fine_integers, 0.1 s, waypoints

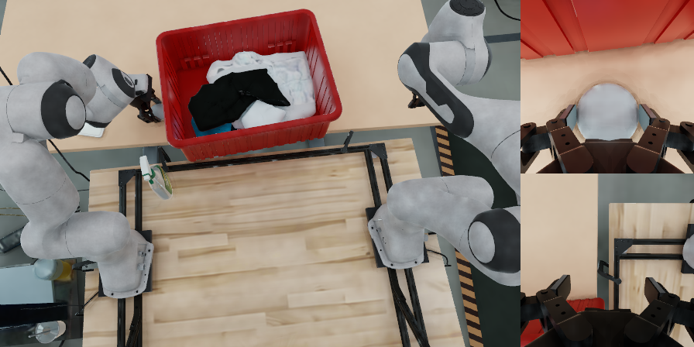R 330 -471 302, -1 -1 -100, -100 3 1, 85. L 509 345 19, -2 -37 -93, -100 4 1, 70. Camera -183 5 1217, 32 -2 -95, -10 -100 -1
33012,-47078,30171,21757,-22410,22,8492,50905,34514,1879,19694,-20460,3728,6985

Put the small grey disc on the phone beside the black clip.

33008,-47078,30167,21757,-22409,21,8494,50971,34459,1926,19664,-20443,3767,2965
